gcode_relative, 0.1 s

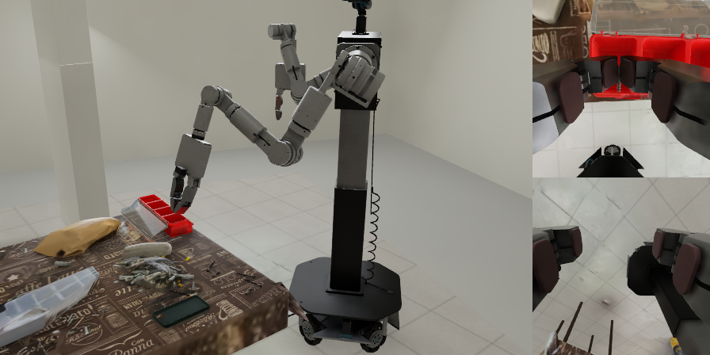R 353 -442 203, 0 2 -100, -100 3 0, 101. L 610 568 77, 24 24 -94, 71 -70 0, 16. Base. Head 53 44. Camera -64 2255 864, 19 -92 -34, -98 -20 0

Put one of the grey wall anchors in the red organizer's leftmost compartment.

T2 G91 G1 X-0.4 Y0.1 Z-5.4
